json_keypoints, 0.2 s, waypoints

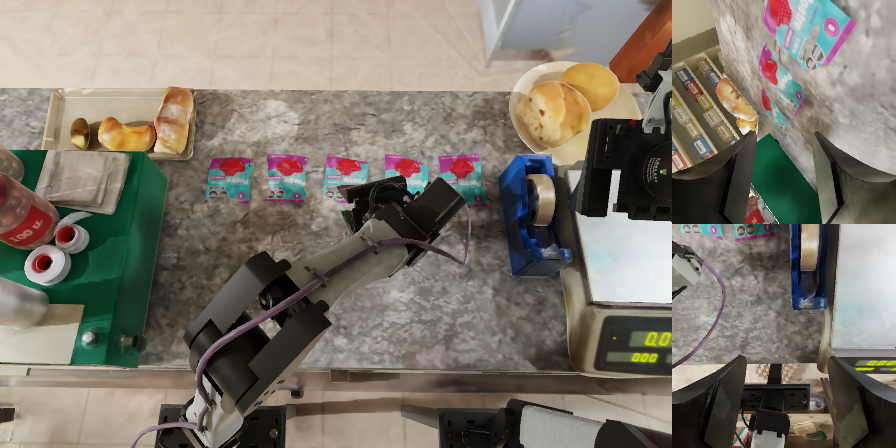R 280 -277 326, 49 0 -87, -2 -100 -2, 66. L 381 26 94, 71 28 -64, -63 -16 -76, 46. Camera 60 40 800, 36 1 -93, 1 -100 -1
{"right": {"points": [221.2, -277.6, 430.9, 281.1, -234.0, 327.1, 279.0, -320.4, 325.5]}, "left": {"points": [295.4, -7.6, 170.9, 360.1, 21.3, 68.7, 401.4, 31.6, 118.9]}}

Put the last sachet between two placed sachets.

{"right": {"points": [221.0, -277.4, 430.7, 281.0, -233.9, 326.9, 278.8, -320.3, 325.5]}, "left": {"points": [271.9, 61.1, 241.7, 311.8, 74.1, 123.2, 360.7, 110.4, 167.5]}}
